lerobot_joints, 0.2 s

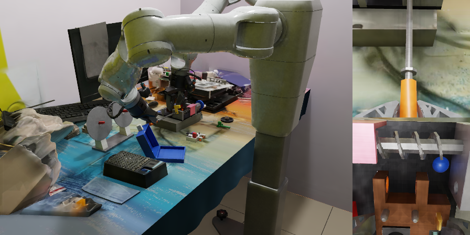R joints -151 89 124 -97 13 -9 34, 422 -15 77, 18 0 -98, 4 100 0, 52. L joints -5 -30 37 -90 -50 -4 -48, 393 164 68, -2 -66 -75, -100 2 0, 12. Camera -335 999 522, 55 -75 -36, -81 -59 -1
{"right_j1.pos": -150.8, "right_j2.pos": 89.5, "right_j3.pos": 123.8, "right_j4.pos": -96.6, "right_j5.pos": 12.9, "right_j6.pos": -9.5, "right_j7.pos": 33.6, "right_grip.pos": 66, "left_j1.pos": -5.4, "left_j2.pos": -30.4, "left_j3.pos": 36.7, "left_j4.pos": -90.0, "left_j5.pos": -50.0, "left_j6.pos": -3.8, "left_j7.pos": -48.2, "left_grip.pos": 15}

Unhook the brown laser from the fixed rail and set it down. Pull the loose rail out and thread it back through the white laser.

{"right_j1.pos": -150.8, "right_j2.pos": 89.5, "right_j3.pos": 123.8, "right_j4.pos": -96.6, "right_j5.pos": 12.9, "right_j6.pos": -9.5, "right_j7.pos": 33.6, "right_grip.pos": 14, "left_j1.pos": -5.6, "left_j2.pos": -30.1, "left_j3.pos": 36.8, "left_j4.pos": -89.7, "left_j5.pos": -49.8, "left_j6.pos": -4.0, "left_j7.pos": -48.5, "left_grip.pos": 0}
